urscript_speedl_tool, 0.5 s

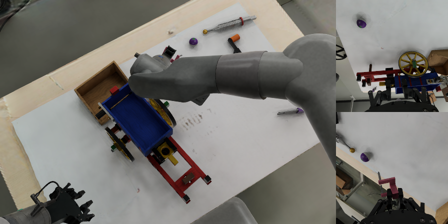R -5 956 466, 11 83 54, -53 51 -68, 12. L -188 845 74, 38 86 33, -65 0 76, 21. Camera 1038, 0 95 31, 100 0 0

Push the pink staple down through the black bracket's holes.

speedl(in_tool([0.071, -0.016, -0.196, -0.39, -0.19, -0.34]), a=5) # right
rq_move(255) # right
speedl(in_tool([0.000, 0.000, 0.000, 0.00, 0.00, 0.00]), a=5) # left
rq_move(183) # left
